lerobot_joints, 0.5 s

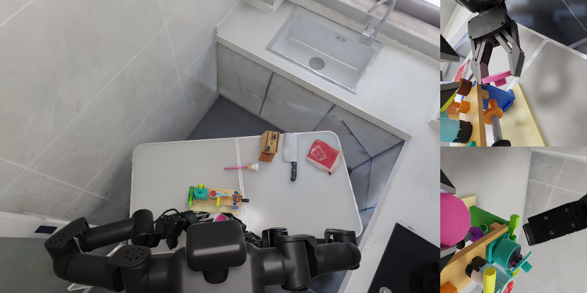R joints -5 -61 83 -124 1 0 -31, 172 -26 136, 59 74 -32, 80 -49 36, 58. L joints -39 74 -77 -151 -98 -29 -19, 177 29 231, 16 -76 -64, 79 49 -38, 23. Camera 76 -20 1373, 35 -2 -93, -8 -100 0
{"right_j1.pos": -5.5, "right_j2.pos": -60.9, "right_j3.pos": 82.8, "right_j4.pos": -124.4, "right_j5.pos": 1.3, "right_j6.pos": 0.3, "right_j7.pos": -30.6, "right_grip.pos": 54, "left_j1.pos": -39.3, "left_j2.pos": 74.0, "left_j3.pos": -77.4, "left_j4.pos": -151.4, "left_j5.pos": -98.3, "left_j6.pos": -29.3, "left_j7.pos": -18.8, "left_grip.pos": 21}

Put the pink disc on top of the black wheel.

{"right_j1.pos": -8.5, "right_j2.pos": -59.9, "right_j3.pos": 83.3, "right_j4.pos": -117.8, "right_j5.pos": 7.9, "right_j6.pos": -8.7, "right_j7.pos": -28.4, "right_grip.pos": 43, "left_j1.pos": -33.4, "left_j2.pos": 74.7, "left_j3.pos": -80.6, "left_j4.pos": -150.2, "left_j5.pos": -98.6, "left_j6.pos": -22.4, "left_j7.pos": -23.7, "left_grip.pos": 22}
